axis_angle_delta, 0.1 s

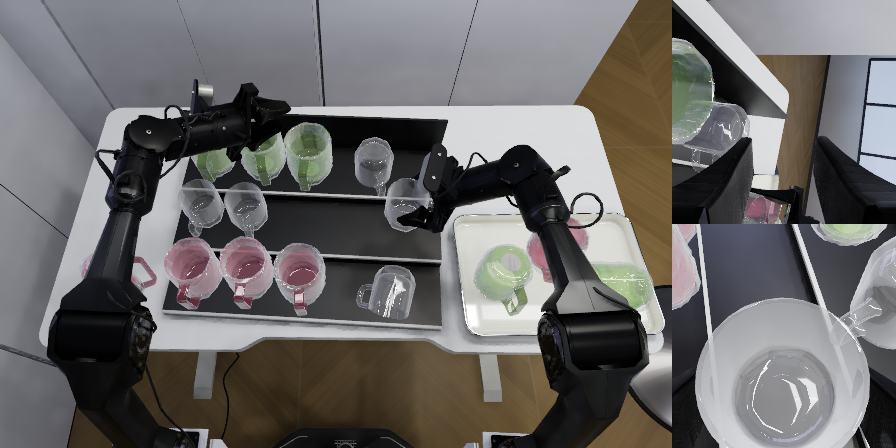R 412 -117 165, 19 67 -72, 96 -28 -2, 75. L 501 114 291, 57 -72 -39, 20 -35 92, 34. Camera -7 -7 881, 46 3 -89, 2 -100 -2

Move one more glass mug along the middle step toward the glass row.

right position: -0.1 2.8 1.9; rotation: -0.41 0.16 -0.90 9.4; gripper: 3.5
left rotation: -0.08 -0.98 -0.21 0.1; gripper: 3.4
